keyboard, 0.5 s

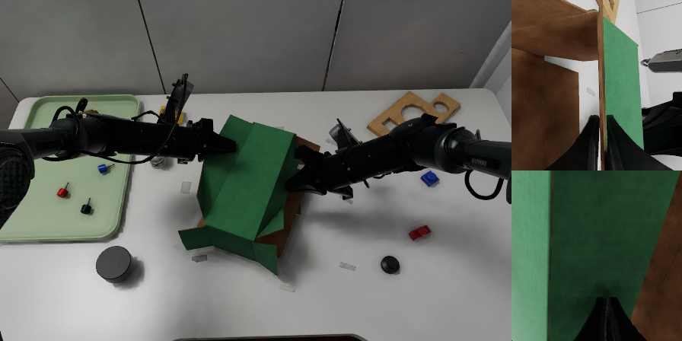R 67 590 338, -77 64 7, 63 77 -7, 0. L -48 564 406, 90 39 18, 42 -89 -18, 2. Camera 698, 0 85 53, 100 0 0

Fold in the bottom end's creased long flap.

R> d13 L> x2
